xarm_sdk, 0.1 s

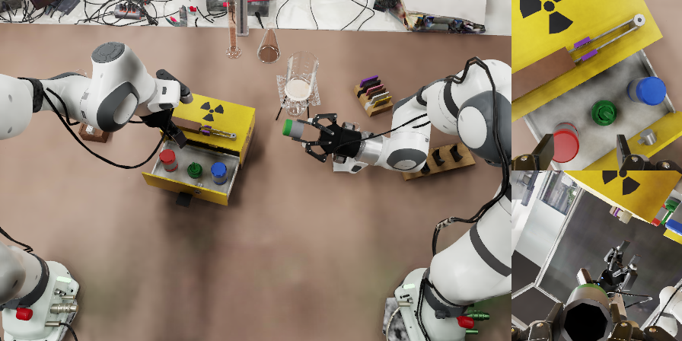R 393 -159 231, 15 97 17, -84 21 -49, 47. L 375 181 203, 0 -24 -97, -69 -70 17, 61. Camera -198 -30 1184, 44 -1 -90, 2 -100 2
right.set_servo_cartesian([392.9, -159.2, 230.9, -70.9, 58.5, 7.9])
right.set_gripper_position(449)
left.set_servo_cartesian([374.7, 180.5, 203.5, 169.8, -9.6, -43.0])
left.set_gripper_position(593)

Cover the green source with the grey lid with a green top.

right.set_servo_cartesian([392.7, -159.3, 230.8, -70.8, 58.5, 8.0])
right.set_gripper_position(63)
left.set_servo_cartesian([376.3, 131.8, 211.9, 157.8, -15.3, -39.3])
left.set_gripper_position(587)
